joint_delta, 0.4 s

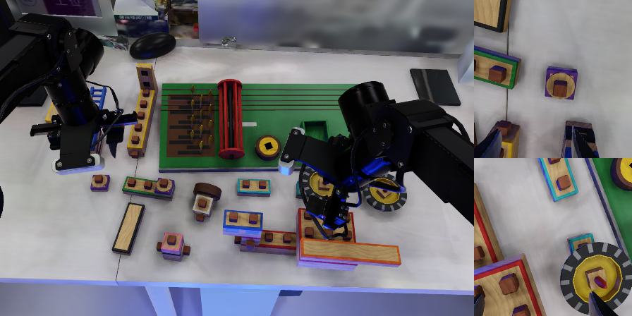R joints 19 102 84 -56 -12 -53, 358 -138 111, 16 29 -94, 95 -29 8, 70. L joints -5 125 114 -81 6 165, 415 252 83, -8 -10 -99, -19 98 -8, 49. Camera -1 -2 701, 57 1 -82, 8 -100 4

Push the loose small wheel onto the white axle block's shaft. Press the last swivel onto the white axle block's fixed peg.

R549642664581595762502 L498545513475462539501
